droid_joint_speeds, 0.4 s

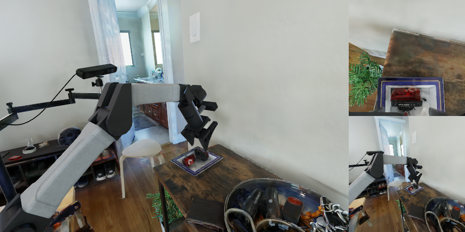R joints 18 146 137 -54 6 5, 538 164 68, 46 5 -88, 20 -98 5, 74. Camera 194 -357 410, 41 86 -31, 89 -45 -8

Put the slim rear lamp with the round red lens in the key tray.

[-0.22, -0.37, -0.48, 0.23, -0.12, -0.24, 0.40]
